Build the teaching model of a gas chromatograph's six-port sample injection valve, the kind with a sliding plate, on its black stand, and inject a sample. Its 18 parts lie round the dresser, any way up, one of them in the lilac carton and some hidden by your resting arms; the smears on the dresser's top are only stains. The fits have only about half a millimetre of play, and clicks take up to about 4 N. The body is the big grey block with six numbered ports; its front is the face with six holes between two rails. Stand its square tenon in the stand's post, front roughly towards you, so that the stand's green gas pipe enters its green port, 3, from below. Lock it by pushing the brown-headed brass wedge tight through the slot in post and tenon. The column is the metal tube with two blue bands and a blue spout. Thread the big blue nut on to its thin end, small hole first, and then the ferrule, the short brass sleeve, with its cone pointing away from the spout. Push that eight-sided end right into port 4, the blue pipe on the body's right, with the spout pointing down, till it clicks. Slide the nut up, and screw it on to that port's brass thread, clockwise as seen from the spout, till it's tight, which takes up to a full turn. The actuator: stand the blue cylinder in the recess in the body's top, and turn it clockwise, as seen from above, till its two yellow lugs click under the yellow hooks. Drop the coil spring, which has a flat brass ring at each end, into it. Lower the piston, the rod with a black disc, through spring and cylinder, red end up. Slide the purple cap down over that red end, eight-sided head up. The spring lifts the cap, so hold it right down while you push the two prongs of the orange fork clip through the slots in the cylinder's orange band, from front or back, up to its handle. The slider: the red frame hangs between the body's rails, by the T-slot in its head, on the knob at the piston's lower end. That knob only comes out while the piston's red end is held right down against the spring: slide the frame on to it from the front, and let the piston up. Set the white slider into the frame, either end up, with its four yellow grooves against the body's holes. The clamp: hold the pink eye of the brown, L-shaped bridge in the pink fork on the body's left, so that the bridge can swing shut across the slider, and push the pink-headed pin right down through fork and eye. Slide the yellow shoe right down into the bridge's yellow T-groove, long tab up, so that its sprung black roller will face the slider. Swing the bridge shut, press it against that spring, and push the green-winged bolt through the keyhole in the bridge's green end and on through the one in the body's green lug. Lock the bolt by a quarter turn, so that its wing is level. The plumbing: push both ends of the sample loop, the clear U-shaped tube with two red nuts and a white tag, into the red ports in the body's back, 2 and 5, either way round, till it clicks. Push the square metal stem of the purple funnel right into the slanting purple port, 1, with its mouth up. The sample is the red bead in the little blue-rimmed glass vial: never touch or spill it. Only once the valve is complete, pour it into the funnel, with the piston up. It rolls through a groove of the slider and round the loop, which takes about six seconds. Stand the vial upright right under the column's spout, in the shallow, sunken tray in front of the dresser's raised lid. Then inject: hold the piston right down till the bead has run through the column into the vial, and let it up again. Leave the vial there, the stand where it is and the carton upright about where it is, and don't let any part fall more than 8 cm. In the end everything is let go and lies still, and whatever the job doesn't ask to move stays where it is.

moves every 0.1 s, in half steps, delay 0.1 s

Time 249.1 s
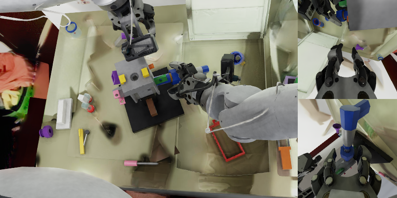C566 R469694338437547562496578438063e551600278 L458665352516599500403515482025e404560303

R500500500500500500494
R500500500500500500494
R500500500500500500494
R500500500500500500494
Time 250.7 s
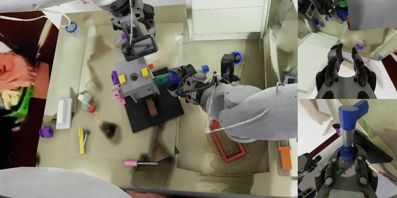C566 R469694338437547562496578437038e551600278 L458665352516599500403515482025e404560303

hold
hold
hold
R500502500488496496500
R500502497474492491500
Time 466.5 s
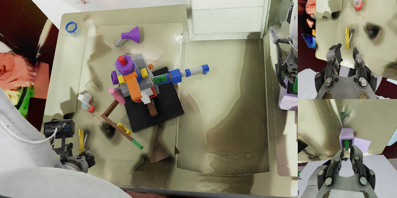C566 R542680320501600500597499476019e572597250 L404704291478583552598518512032e391595307

R501514498 L499506512
R501516498500502500500 L497510510
R501516498e499492509 L499512509e527496497
R501516498497502500500e497492510 L498512506e534494495
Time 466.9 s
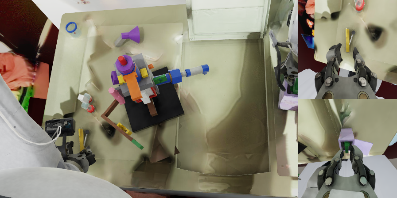C566 R542683319501600500597499475019e571598251 L403707293478583552598519512032e396593306

R503514502 L497508510
R500512503 L496508509
R500508500 L499504504
Le512498497
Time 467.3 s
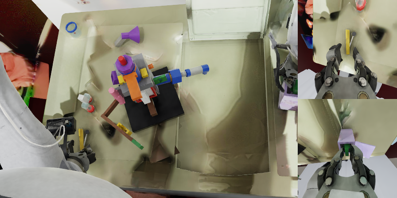C566 R542686320501600499597499474019e571597252 L402708294478582552598519511032e400593306

Le514498498
hold
hold
hold
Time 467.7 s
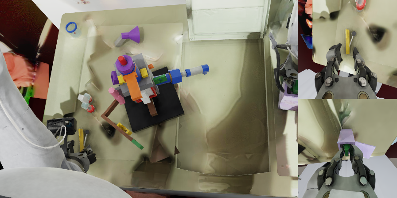C566 R542686320501600499597499474019e571598252 L402709294478582552598519511032e402593306

R500500500500502500482 L499500502502500501467
R500500500500502500482 L500500500502500501467
R500500500500500500491 L502500501500500500480
R500500500500500500491 L500500500500500500491
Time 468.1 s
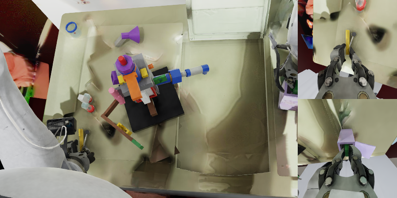C566 R542686319501600499597499474010e571598252 L402709295478582553597519511010e402592306

R500500500500500500491 L500500500500500500491
L501500498500500500491
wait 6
R500490500 L500490500
R500480500 L500478500
R502468501 L499470502
R502462501 L500470503
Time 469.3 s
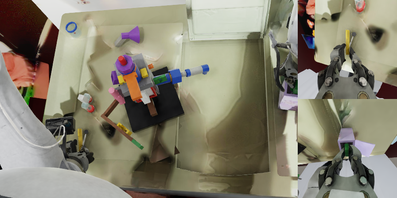C566 R542684319501600498597499474010e571597252 L402706294478582553597519512010e402590306

R502458504 L500470503e514464501
R502458504 L500470500e518462498
R502474504 L500480500
R500490503e502484501 L500492500
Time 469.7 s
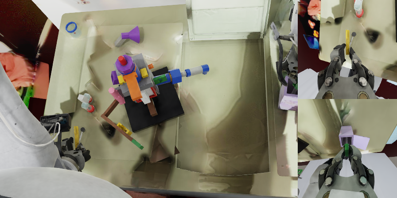C566 R542677319501600498597499474010e572594251 L402701294478582553597519512010e404585306

Re502486501
R502496501
hold
hold
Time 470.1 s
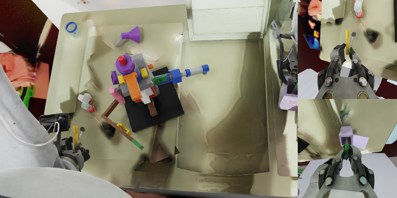C566 R542676319501600499596499474010e572592251 L402700295478582553597519511010e403583306

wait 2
R500468500 L509480494487494491491
R500434500 L519460487475486484491
R498424503500502500491 L522446494474484481491
R490428503499502502491 L525446493475484480491
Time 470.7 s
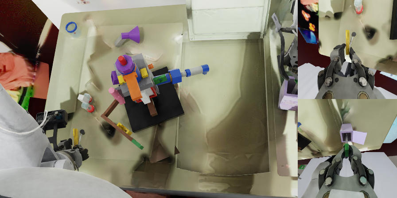C566 R542668319501600497596499474010e572590251 L405695292481590540598514515010e397574307

R480442498494502505491e499458509 L522446494475484480491
R471450496493504507491e494454515 L524446495474482481491
R461474492487506508491 L524446495474482481491
R446496486482506512491 L526446494475484480491
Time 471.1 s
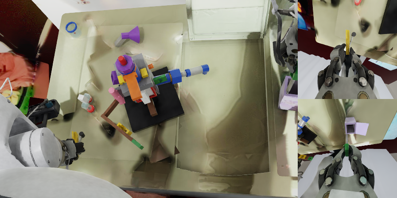C566 R536658317496600492596502471010e572583253 L409685288490598518597505525010e382557304

R439512478478506514491 L523446492475484480491
R438514480478506514491e480486538 L524446495475482480491
R438512480478506514491e477480538 L524446495474482481491
R443510483480506510491 L524448495474482481491
